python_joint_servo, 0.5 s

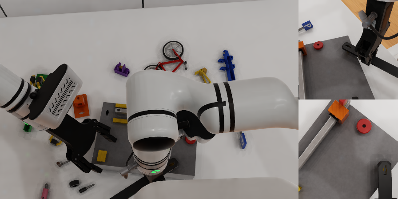R joints 77 113 -141 -77 65 83 152, 230 16 76, -1 0 -100, -89 -46 1, 20. L joints -81 -83 37 -51 155 66 -34, 282 109 105, -29 -57 -77, -88 47 -1, 62. Camera 87 33 753, 42 -4 -91, -10 -100 0
right.servo_j([1.345, 1.979, -2.467, -1.350, 1.140, 1.454, 2.646])
right.gripper.move(0.020)
left.servo_j([-1.414, -1.445, 0.638, -0.886, 2.712, 1.148, -0.601])
left.gripper.move(0.062)

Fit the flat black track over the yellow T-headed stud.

right.servo_j([1.341, 1.983, -2.472, -1.343, 1.133, 1.444, 2.643])
right.gripper.move(0.000)
